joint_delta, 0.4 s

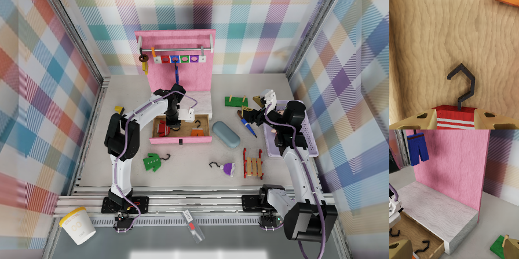R joints -5 57 44 -2 -44 -10, 325 -218 301, 76 63 -18, 64 -77 0, 61. L joints -29 118 96 -58 0 59, 382 92 80, 15 -9 -98, -99 -5 -15, 25. Camera -161 1 954, 50 0 -87, -1 -100 -1

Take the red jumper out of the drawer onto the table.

R500500500500500500499 L500505501475496510499
